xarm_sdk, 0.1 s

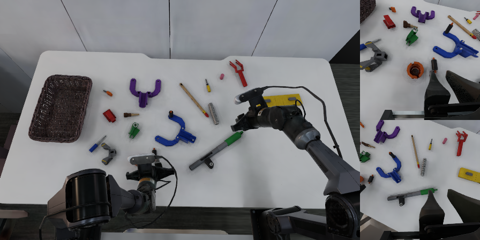R 325 -231 174, 38 18 -91, 42 -91 0, 39. L 203 92 48, 71 -3 -70, 8 -99 13, 32. Camera -9 15 903, 41 -3 -91, -1 -100 3
right.set_servo_cartesian([325.0, -230.8, 173.9, -179.9, -24.9, 25.1])
right.set_gripper_position(337)
left.set_servo_cartesian([203.5, 91.8, 48.1, 169.5, -44.3, 12.1])
left.set_gripper_position(272)

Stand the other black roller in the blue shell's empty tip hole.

right.set_servo_cartesian([325.0, -230.8, 174.0, -179.9, -24.9, 25.1])
right.set_gripper_position(343)
left.set_servo_cartesian([217.7, 90.4, 36.3, 168.4, -44.3, 12.5])
left.set_gripper_position(261)
